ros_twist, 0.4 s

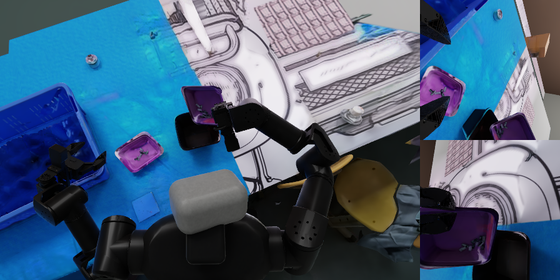R 529 -70 246, 56 -4 -83, -21 96 -18, 3. L 373 431 235, 74 -34 -58, -40 -92 3, 92. Camera 41 -13 1323, 31 0 -95, -2 -100 -1

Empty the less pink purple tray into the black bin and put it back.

right_twist: {linear: {x: -0.028, y: 0.038, z: 0.006}, angular: {x: -0.18, y: -0.67, z: 0.67}}
right_gripper: {position: 0.000}
left_twist: {linear: {x: 0.000, y: 0.000, z: 0.000}, angular: {x: 0.00, y: 0.00, z: 0.00}}
left_gripper: {position: 0.092}
